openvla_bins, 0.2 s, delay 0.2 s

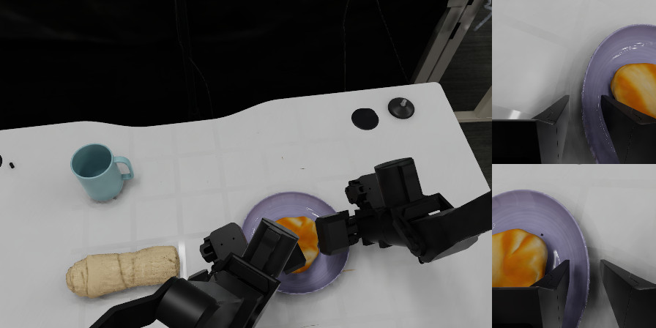R 175 108 842, -40 6 91, 90 -16 41, 29. L 1 167 804, 0 -6 100, 90 -44 -3, 29. Camera 801, 0 -52 -85

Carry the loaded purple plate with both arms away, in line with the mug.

128 128 128 128 128 128 26 127 127 128 128 128 128 20
